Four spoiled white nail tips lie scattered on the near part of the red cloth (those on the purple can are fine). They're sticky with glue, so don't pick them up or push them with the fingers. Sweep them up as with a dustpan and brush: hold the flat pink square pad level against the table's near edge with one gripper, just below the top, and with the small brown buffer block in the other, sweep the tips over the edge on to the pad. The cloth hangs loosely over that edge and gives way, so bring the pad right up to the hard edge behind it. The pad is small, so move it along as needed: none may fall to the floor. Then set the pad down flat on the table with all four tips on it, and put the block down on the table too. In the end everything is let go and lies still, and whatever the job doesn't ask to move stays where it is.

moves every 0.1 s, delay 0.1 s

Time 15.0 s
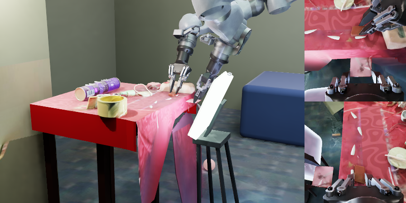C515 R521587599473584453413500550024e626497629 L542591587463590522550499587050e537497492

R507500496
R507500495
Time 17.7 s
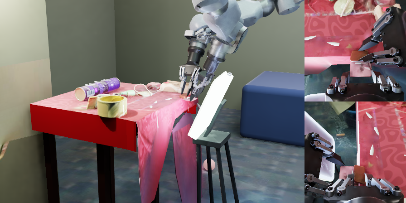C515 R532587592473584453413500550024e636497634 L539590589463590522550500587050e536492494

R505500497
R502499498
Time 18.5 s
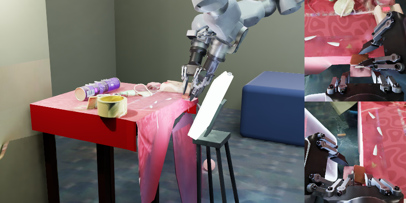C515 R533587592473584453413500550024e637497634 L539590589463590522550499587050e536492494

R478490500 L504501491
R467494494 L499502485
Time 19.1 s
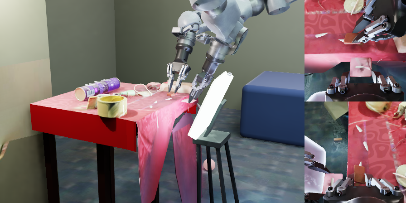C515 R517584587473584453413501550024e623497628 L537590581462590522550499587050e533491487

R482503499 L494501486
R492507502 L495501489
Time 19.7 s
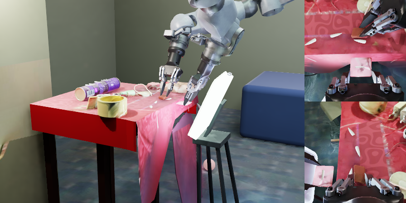C515 R512587586473584453414500550024e617499623 L532590574462590522550500587050e531489479

R509501495
R508501495 Le499494504
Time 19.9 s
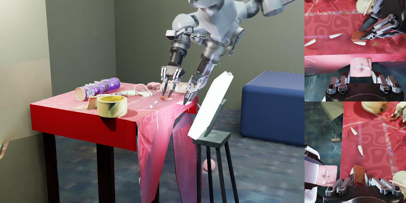C515 R513587585473584453414500550024e619499624 L532590574463590522550499587050e531489479

R507501496 Le499494504
R507501496
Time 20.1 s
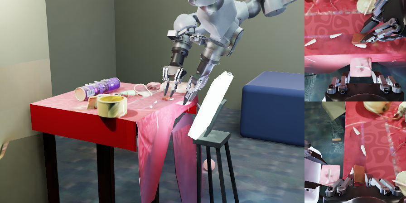C515 R515587584473584453413500550024e620499625 L531590574463590522550499587050e531488480

R506500496 L502501500
R503500497 L502501500
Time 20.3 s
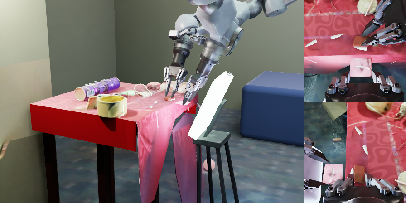C515 R516587584473584453413500550024e621499626 L531590574462590522550500587050e531488480

hold
hold
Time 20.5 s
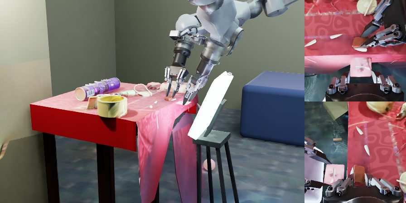C515 R517587583473584453413500550024e621499626 L531590574463590522550500587050e531488480

hold
hold
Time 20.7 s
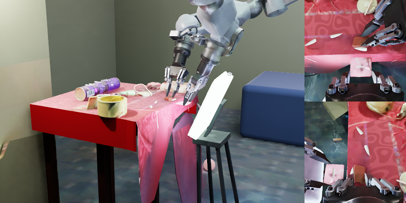C515 R517587583473584453413500550024e621499626 L532590573463590522550500587050e531488480

hold
R502501498 L499499501
R505501497 L499499502
R507501496 L498499502
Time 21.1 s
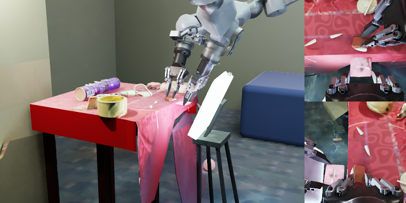C515 R517587583473584453413500550024e622499626 L532590574463590522550500587050e531487480

R506500497 L497499502
R507500495 L498499501
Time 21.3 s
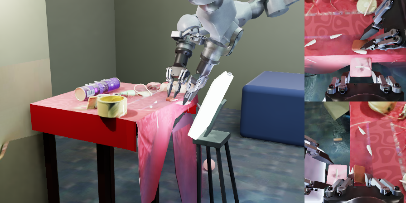C515 R518587582473584453413500550024e623499627 L531590574463590522550500587050e531487480

R509501495
R510501495
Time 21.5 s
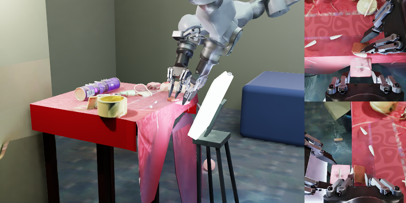C515 R519587581473584453413500550024e624500627 L531590574463590522550500587050e531487480

R509500495
R508500496
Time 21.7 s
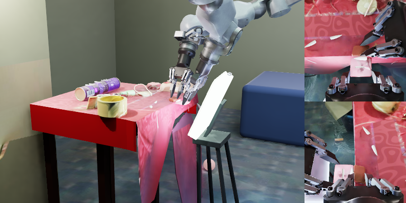C515 R521587580473584453413500550024e626500628 L531590574463590522550500587050e531487480

R508500496
R507501496 Le499495504
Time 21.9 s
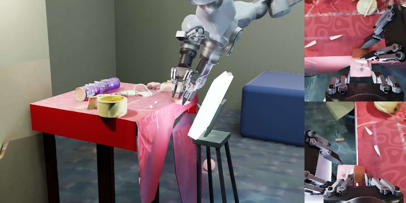C515 R523587579473584453413500550024e627500628 L531590574463590522550500587050e531487480

R507501496 Le499495504
R505500497
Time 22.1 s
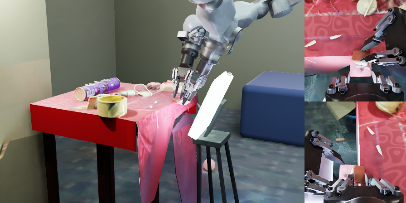C515 R524587579473584453413500550024e628500629 L531590574463590522550499587050e531486481

R503500499
hold
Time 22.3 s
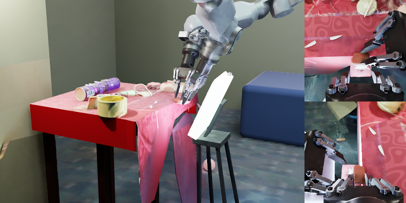C515 R525587578473584453413500550024e629500629 L531590574463590522550500587050e530486481

hold
hold
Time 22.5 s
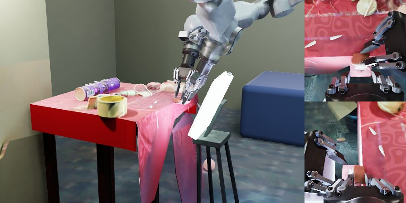C515 R525587578473584453413500550024e629500629 L531590574463590522550500587050e530486481

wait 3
R497495502 L503500499
R493490504 L506500497
R481490502 L504501492
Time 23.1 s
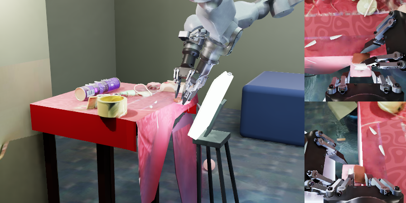C515 R525586578474584453413501550024e628500629 L531590574463590522550499587050e530486481

R471493499 L499501487
R467497496 L491501481
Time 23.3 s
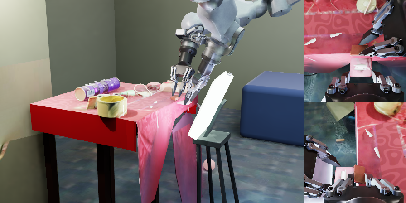C515 R521585578474584453413501550024e625499628 L532590572463590522550499587050e530486480

R466498498 L488500479
R466500498 L487500477
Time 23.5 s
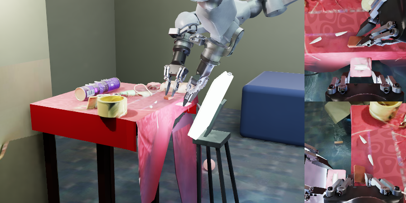C515 R514584577473584453413501550024e619499624 L530590569463590522550499587050e529485476

R465500498 L487500477
R469502499 L489500482
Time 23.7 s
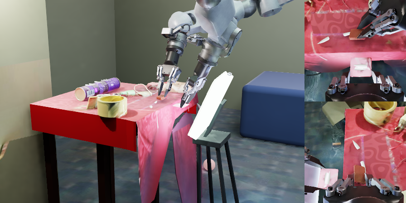C515 R507584575473584452413501550024e613499620 L528590564463590522550499587050e529484472

R473504501 L490499486
R485508503 L493499493
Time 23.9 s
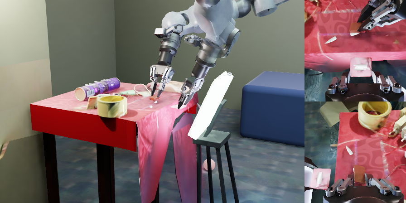C515 R501584574473584452413501550024e607498615 L526590561463590522550499587050e528483468

R495510504 L494500497
R503507503 L496500500
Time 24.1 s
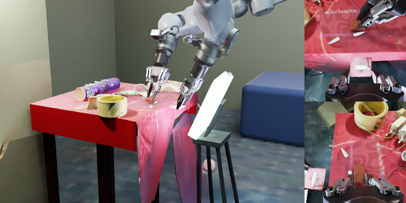C515 R499586574473584453413500550024e604498613 L525590560463590522550499587050e528483467

R506505499 L496500500
R510502495 L497499499
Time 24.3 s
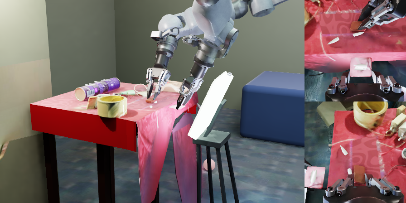C515 R499587574473584453414500550024e605499613 L525590560463590522550499587050e528483467

R513501493 L498499499
R514500491 L498500499
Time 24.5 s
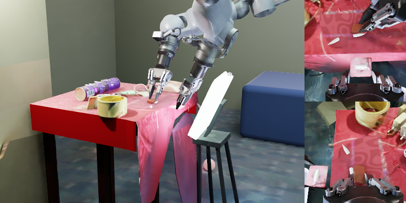C515 R501587574473584453414500550024e607499614 L524590560463590522550499587050e528483467

R512500491
R510500492
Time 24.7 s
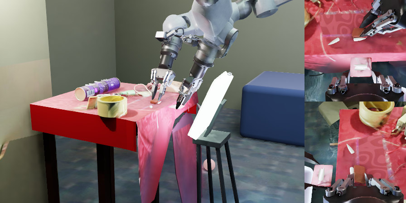C515 R504587573473584454414500550024e609500616 L524590560463590522550499587050e528482467

R506500495
R505500496
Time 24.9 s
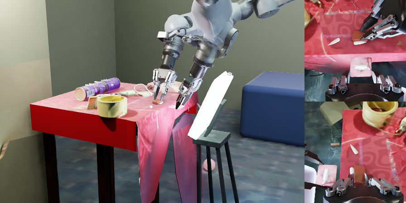C515 R505587571473584453413500550024e610500617 L524590560463590522550499587050e528482467

R506500496
R507500496
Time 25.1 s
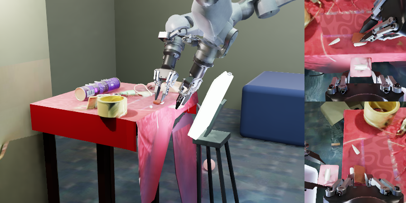C515 R506587571473584453413500550024e611501618 L524590560463590522550499587050e528482467

R507500495
R506500496
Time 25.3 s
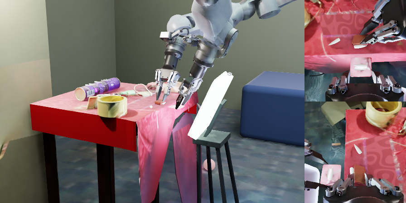C515 R508587570473584453413500550024e612501619 L524590560463590522550499587050e528482467

R503501497
hold
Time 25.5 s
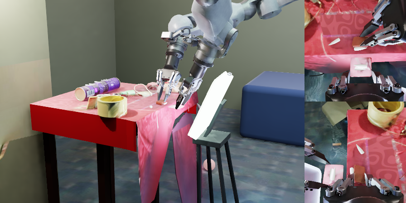C515 R509587569473584453413500550024e613501619 L524590560463590522550499587050e528482467

hold
hold
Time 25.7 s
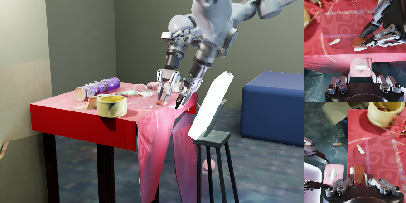C515 R509587569473584453413500550024e613501619 L524590560463590522550500587050e528482467

R502500498 L499500501
R505500497 L498499501
R507499496 L498499502
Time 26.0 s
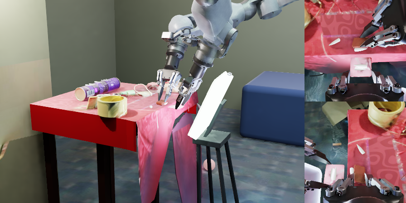C515 R509587569473584453413500550024e614501619 L524590560463590522550500587050e528482467

R507500497 L498499503
R507500496 L498499502
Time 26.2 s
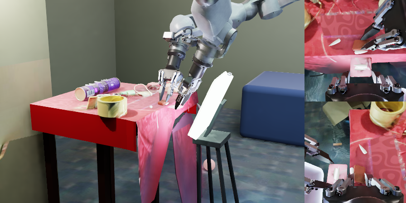C515 R510587568473584453413500550024e615501620 L523590560463590522550500587050e528482467

R508500496 L500499502
R508500495 L501499502
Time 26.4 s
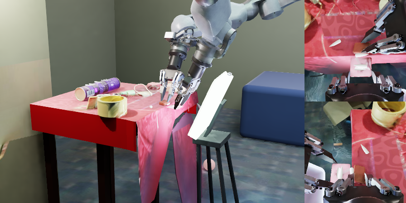C515 R512587568473584453413500550024e616502621 L523590560462590522550500587050e528482467

R508500495 L501499502
R507500495 L501499502
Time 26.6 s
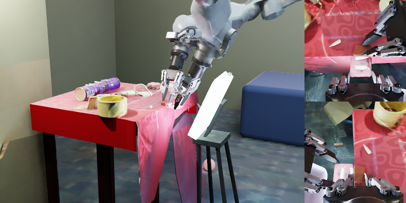C515 R513587567473584453413500550024e617502621 L523590560462590522550500587050e528482467

R507500496
R507500496e503496504
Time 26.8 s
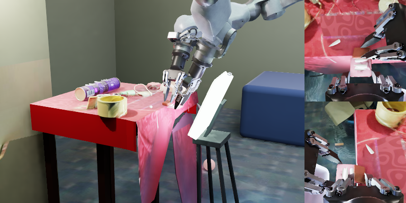C515 R514587566473584453413500550024e618502622 L523590560463590522550500587050e528482467

R507500496e502495504
R505500499
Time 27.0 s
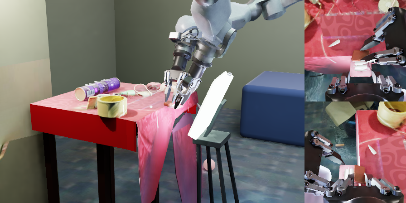C515 R516587565473584453414500550024e619502623 L523590560463590522550500587050e528482467

hold
hold
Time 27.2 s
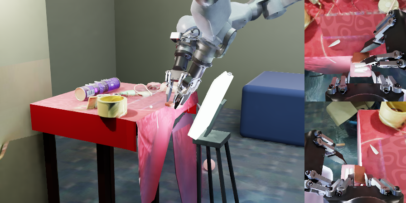C515 R517587565473584453413500550024e619501623 L523590560463590522550500587050e528482467

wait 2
R495494503 L503500498
R490488504 L506500496
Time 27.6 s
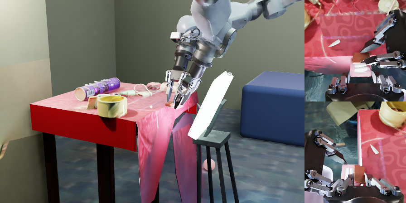C515 R517587565473584453413500550024e619501623 L523590560463590522550500587050e528482467

R477490499 L504500490
R468495492 L498501485
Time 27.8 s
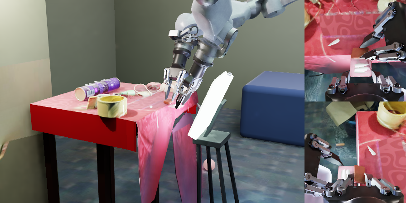C515 R514585565473584453413500550024e617500622 L524590560463590522550499587050e528482467

R477498493 L497501488
R477500496 L494500487
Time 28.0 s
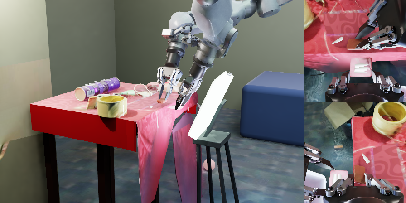C515 R508584563473584453413500550024e612499619 L523590557463590522550499587050e528482464

R471502495 L491500482
R477499492 L492501484
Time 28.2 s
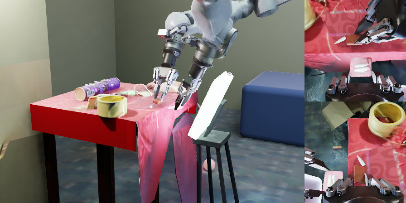C515 R504584562473584453413501550024e608499616 L522590555463590522550499587050e528481462

R478501496 L493500484
R475503497 L492500482
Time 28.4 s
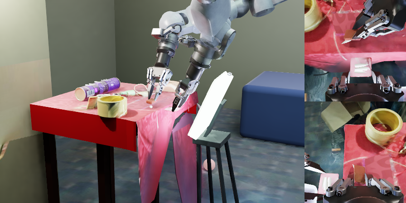C515 R499584560473584453413500550024e603499611 L520590552463590522550499587050e528480459

R480501494 L491500483e502502482
R492507502 L494501488e503504486
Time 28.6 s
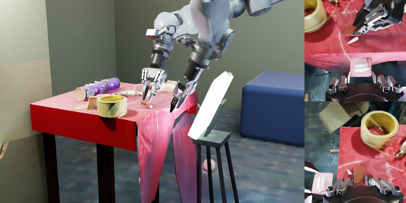C515 R494584558473584453413500550024e599498607 L518590549462590522550499587050e528480455

R499513505 L495501489
R503510499 L495501492
